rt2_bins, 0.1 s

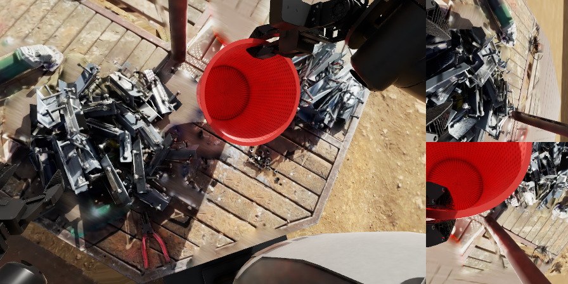R 521 -111 313, 44 36 -82, 90 -27 36, 11. L 380 443 197, 75 -31 -58, -39 -92 0, 92. Camera 193 156 859, 20 -19 -96, -28 -95 13

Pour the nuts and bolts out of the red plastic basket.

0 135 127 122 130 141 124 255 128 128 128 128 128 128 0
